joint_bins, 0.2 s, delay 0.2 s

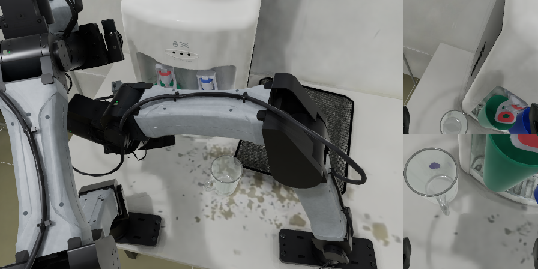R joints 80 118 101 -60 37 61, 176 189 142, 62 8 -78, 22 -97 7, 98. L joints 22 45 68 -58 18 -3, 231 268 327, 84 0 -55, 14 -97 22, 98. Camera -223 15 719, 57 6 -82, 11 -99 0

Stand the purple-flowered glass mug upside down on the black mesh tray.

128 139 137 138 133 129 255 128 128 128 128 128 128 255
